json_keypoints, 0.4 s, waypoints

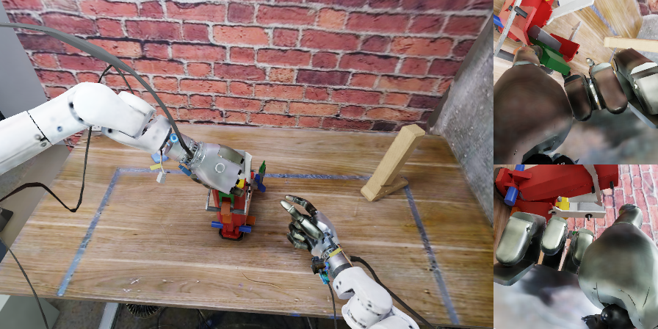R 513 -90 219, 49 82 28, -71 20 67, 69, tips -9 -121 249, -6 -204 250, 12 -136 156, 36 -137 150, 50 -146 133. L 515 58 275, 52 -5 -85, -10 -99 0, 33, tips -42 149 229, -41 195 227, -16 150 130, 6 152 125, 21 163 111. Camera 35 -25 880, 68 4 -74, 7 -100 0
{"right": {"points": [453.7, -188.7, 185.3, 544.9, -98.8, 189.2, 481.2, -81.4, 249.5], "thumb": [-8.9, -121.4, 248.9], "index": [-6.2, -203.7, 250.4], "middle": [12.1, -136.3, 155.8], "ring": [36.1, -137.2, 149.8], "little": [49.9, -145.9, 132.7]}, "left": {"points": [452.4, 64.0, 377.1, 511.9, 31.7, 274.6, 517.3, 84.8, 274.8], "thumb": [-42.3, 149.3, 229.0], "index": [-41.3, 195.2, 226.8], "middle": [-16.0, 150.0, 130.3], "ring": [5.8, 151.7, 124.8], "little": [20.9, 163.2, 111.0]}}

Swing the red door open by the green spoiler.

{"right": {"points": [463.6, -240.1, 198.7, 558.7, -153.6, 199.1, 492.5, -130.5, 259.4], "thumb": [-8.5, -122.3, 248.9], "middle": [12.1, -136.2, 155.9], "ring": [36.1, -137.3, 149.7]}, "left": {"points": [418.3, 69.1, 369.7, 477.2, 39.4, 266.7, 482.1, 86.9, 266.9], "thumb": [-42.3, 149.2, 229.0], "index": [-41.4, 195.4, 226.9], "middle": [-16.0, 149.9, 130.4], "ring": [5.8, 151.7, 124.7]}}
